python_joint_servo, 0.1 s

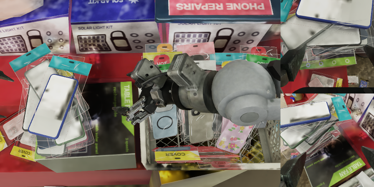R joints -124 -37 106 133 120 -33 26, 393 49 513, 43 62 -65, 84 -54 3, 88. L joints 103 30 -65 -78 -64 -16 87, 435 311 502, -10 -63 -77, -97 24 -8, 88. Camera 117 62 1123, 39 -8 -92, -21 -98 0
right.servo_j([-2.170, -0.641, 1.848, 2.318, 2.094, -0.569, 0.453])
right.gripper.move(0.088)
left.servo_j([1.796, 0.517, -1.137, -1.369, -1.117, -0.282, 1.527])
left.gripper.move(0.088)

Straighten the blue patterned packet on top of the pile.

right.servo_j([-2.122, -0.774, 1.780, 2.275, 2.135, -0.504, 0.444])
left.servo_j([1.784, 0.690, -0.979, -1.310, -1.245, -0.423, 1.528])
